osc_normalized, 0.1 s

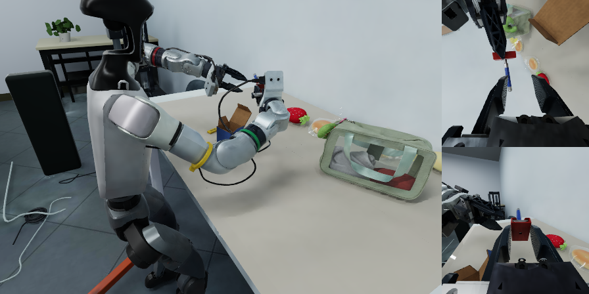R 400 11 237, 30 94 18, 95 -31 -1, 29. L 370 77 232, 77 -53 -37, -11 45 -88, 39. Camera -60 -638 483, 38 77 -50, 90 -45 0

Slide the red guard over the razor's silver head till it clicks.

[0.000, 0.000, 0.000, 0.000, 0.000, 0.000, 1.00, 0.004, 0.009, -0.031, 0.037, 0.025, -0.013, 0.04]
